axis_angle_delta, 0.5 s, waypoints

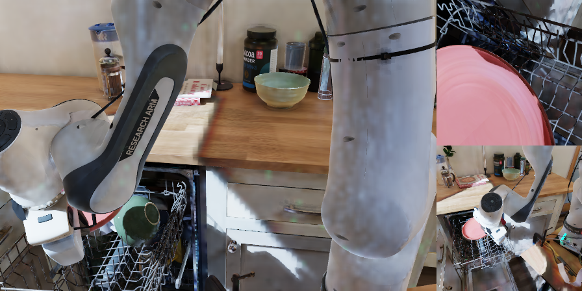R 273 448 -30, 47 -12 -88, -88 -18 -44, 5. Camera -340 290 459, 87 -17 -46, -19 -98 0

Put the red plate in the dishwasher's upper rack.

position: 0.6 2.1 -12.4; rotation: 0.45 0.88 0.16 1.7; gripper: 0.0
